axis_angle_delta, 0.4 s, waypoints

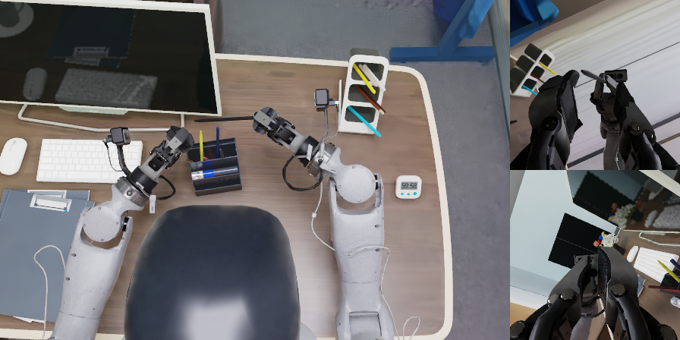R 521 -41 369, 57 82 10, 38 -15 -91, 6. L 484 118 347, 72 -64 26, -40 -7 91, 31. Camera 52 -50 1263, 36 1 -93, 3 -100 0

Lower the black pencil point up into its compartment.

right position: -1.0 -0.8 -0.4; rotation: 0.97 0.05 -0.26 9.5; gripper: 0.0
left position: 2.5 -3.5 1.4; rotation: -0.96 0.27 -0.04 5.8; gripper: 3.2
